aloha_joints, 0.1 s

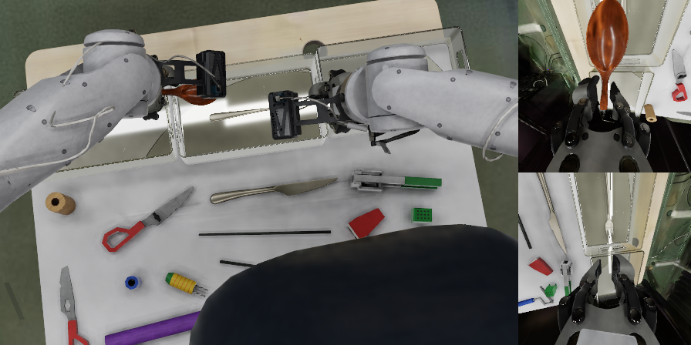R joints -12 -51 -11 -92 -42 -20 46, 434 -111 141, 22 25 -94, 98 -4 21, 18. L joints 7 -62 16 -73 47 -34 -40, 495 148 143, 20 -9 -97, -97 12 -21, 17. Camera 187 34 1117, 16 -2 -99, -15 -99 0
[0.122, -1.085, 0.275, -1.271, 0.813, -0.592, -0.700, 0.14, -0.212, -0.884, -0.193, -1.605, -0.741, -0.352, 0.807, 0.15]

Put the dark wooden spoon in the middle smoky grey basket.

[0.143, -1.131, 0.270, -1.281, 0.840, -0.515, -0.707, 0.00, -0.203, -0.785, -0.195, -1.684, -0.755, -0.376, 0.794, 0.15]
